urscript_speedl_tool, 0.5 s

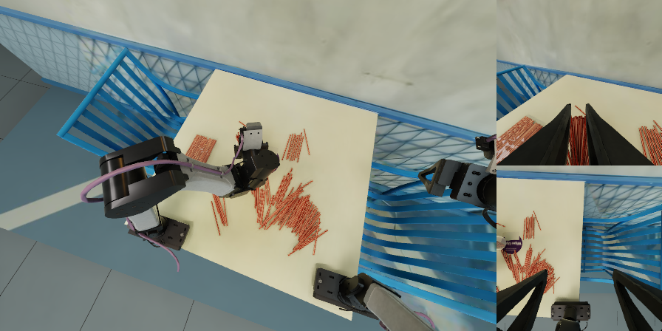R 421 381 118, 14 89 44, 96 -1 -29, 90. L -1 529 341, -11 10 99, 99 2 11, 19. Camera 699, 0 93 38, 100 0 0

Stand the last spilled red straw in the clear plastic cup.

speedl(in_tool([0.000, 0.000, 0.000, 0.00, 0.00, 0.00]), a=5) # right
rq_move(0) # right
speedl(in_tool([0.014, -0.004, -0.023, -0.19, -0.66, 0.12]), a=5) # left
rq_move(220) # left
